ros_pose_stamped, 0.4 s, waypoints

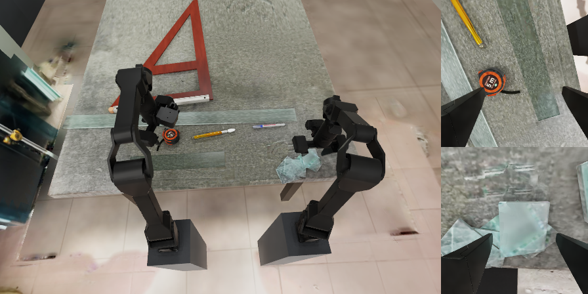R 271 -311 40, -6 5 -100, -1 -100 -5, 73. L 334 232 160, -5 -12 -99, -94 33 1, 86. Camera -116 44 848, 48 -1 -88, -6 -100 -2
right_pose: {position: {x: 0.2714, y: -0.3111, z: 0.0402}, orientation: {x: -0.999, y: 0.004, z: 0.030, w: 0.025}}
right_gripper: {position: 0.0726}
left_pose: {position: {x: 0.3345, y: 0.2325, z: 0.1601}, orientation: {x: 0.577, y: -0.814, z: 0.036, w: 0.056}}
left_gripper: {position: 0.0859}

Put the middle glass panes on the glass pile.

right_pose: {position: {x: 0.2693, y: -0.3102, z: 0.0182}, orientation: {x: -0.999, y: 0.007, z: 0.031, w: 0.027}}
right_gripper: {position: 0.0736}
left_pose: {position: {x: 0.3343, y: 0.2325, z: 0.1600}, orientation: {x: 0.577, y: -0.814, z: 0.036, w: 0.055}}
left_gripper: {position: 0.0860}
